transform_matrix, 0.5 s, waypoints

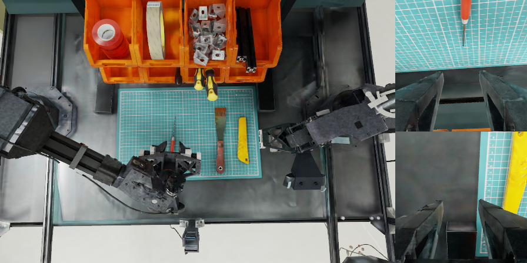R -92 -242 126, 3 -1 -100, -1 100 -1, 34. L -99 50 105, 59 -2 -81, 7 100 3, 33. Camera -179 0 798, 17 -3 -99, -1 -100 3
right matrix: -1.000 -0.010 0.026 -0.092 -0.010 1.000 -0.009 -0.242 -0.026 -0.009 -1.000 0.126; gripper: 0.034
left matrix: -0.804 0.066 0.591 -0.099 0.069 0.997 -0.017 0.050 -0.590 0.027 -0.807 0.105; gripper: 0.033

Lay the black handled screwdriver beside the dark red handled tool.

right matrix: -1.000 -0.008 0.025 -0.092 -0.008 1.000 -0.010 -0.242 -0.024 -0.010 -1.000 0.126
left matrix: -0.821 -0.044 0.569 0.017 -0.025 0.999 0.041 0.025 -0.571 0.020 -0.821 0.210; gripper: 0.034
